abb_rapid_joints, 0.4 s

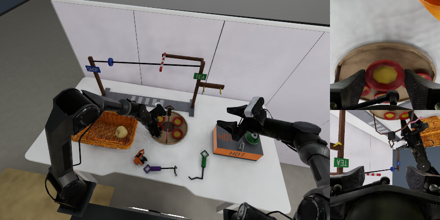R joints -18 73 -45 70 69 -108, 290 -196 284, 47 77 -43, -86 51 -1, 69. L joints -31 113 -59 -24 19 40, 340 70 44, 26 -30 -92, 76 64 0, 59. Camera -95 -26 758, 62 8 -78, 17 -98 3
T_ROB_R: MoveAbsJ [-17.9,72.7,-45.0,69.8,68.8,-108.4], vmax, fine, tool0;
T_ROB_R: g_MoveTo 68.7;
T_ROB_L: MoveAbsJ [-31.3,113.0,-59.3,-23.6,19.2,40.2], vmax, fine, tool0;
T_ROB_L: g_MoveTo 58.7;

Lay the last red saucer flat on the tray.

T_ROB_R: g_MoveTo 67.8;
T_ROB_L: MoveAbsJ [-31.3,116.5,-58.4,-31.2,15.1,48.6], vmax, fine, tool0;
T_ROB_L: g_MoveTo 17.7;
